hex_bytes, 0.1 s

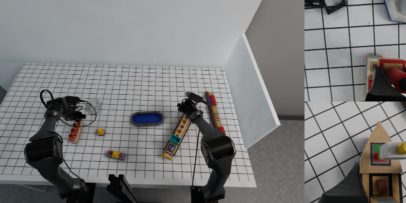R 232 897 517, 26 86 45, 86 1 -52, 74. L -398 905 470, 5 97 24, 99 -2 -13, 30. Camera 988, 1 84 54, 100 -2 0

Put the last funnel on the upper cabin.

80080080080080080041C7F17F581380680C7E9CF7
